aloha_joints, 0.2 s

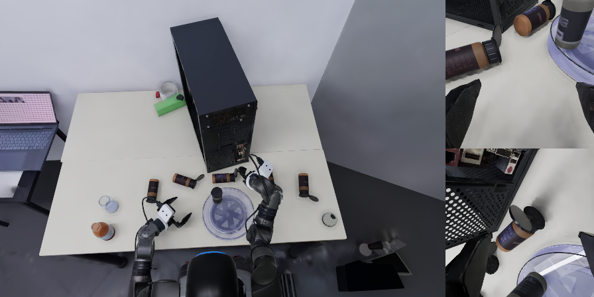R joints -58 -7 -38 19 97 62 -89, 401 -130 108, 55 25 -79, -55 -60 -58, 69. L joints -6 35 2 -11 -18 20 -44, 307 125 61, 65 -68 -34, -74 -68 -4, 84. Camera -9 -25 1117, 47 -2 -88, -6 -100 -1
[-0.104, 0.606, 0.042, -0.190, -0.318, 0.343, -0.769, 1.00, -1.020, -0.126, -0.662, 0.328, 1.695, 1.075, -1.553, 0.83]

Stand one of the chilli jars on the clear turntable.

[-0.104, 0.606, 0.042, -0.190, -0.318, 0.343, -0.769, 1.00, -1.029, -0.150, -0.453, 0.335, 1.776, 0.702, -1.608, 0.73]
